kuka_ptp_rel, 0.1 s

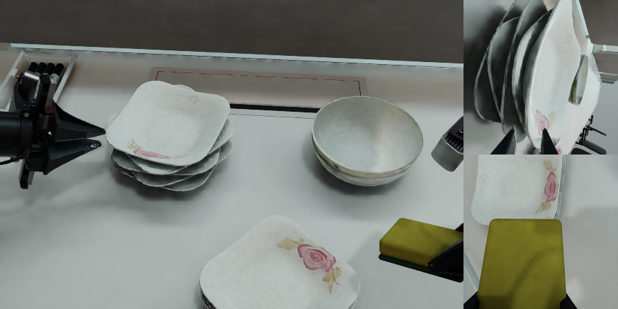R joints 0 82 76 -78 -33 -49, 259 -215 182, 7 55 -84, 78 -56 -30, 47. L joints 5 111 69 -6 56 -45, 459 202 98, 44 -79 -42, 21 -37 91, 18. Camera -25 -28 609, 67 5 -74, 8 -100 0

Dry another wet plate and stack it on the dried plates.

R: GRIP(2.4)
L: PTP_REL {A1 -0.06, A2 0.01, A3 0.04, A4 0.05, A5 -0.04, A6 -0.08}
L: GRIP(17.8)
